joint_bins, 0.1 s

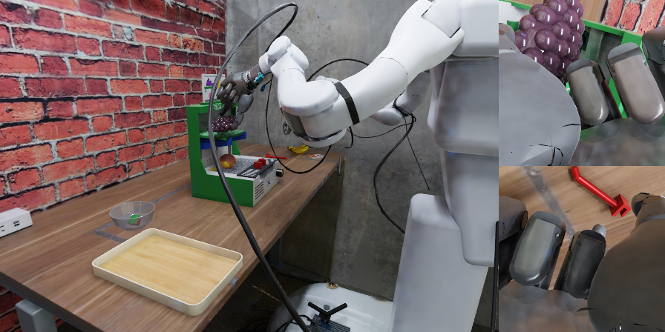R joints -48 -39 9 -105 -47 -45 58, 570 -452 149, 20 44 -87, -54 80 28, 36, tips -21 -133 248, -19 -178 249, -3 -137 150, 18 -140 143, 34 -152 127. L joints 18 49 42 -134 71 8 -59, 571 136 279, 34 40 -85, 93 -28 24, 66, tips -53 130 240, -55 209 239, -19 146 142, 0 150 131, 19 159 122. Camera 42 970 418, 45 -85 -28, -88 -47 0

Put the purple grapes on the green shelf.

128 128 128 128 128 128 128 95 128 128 128 128 128 128 128 128 128 128 128 128 128 128 128 124 124 131 134 125 122 130 61 128 128 128 128 128 128 128 128 128 128 128 128 128 128 128
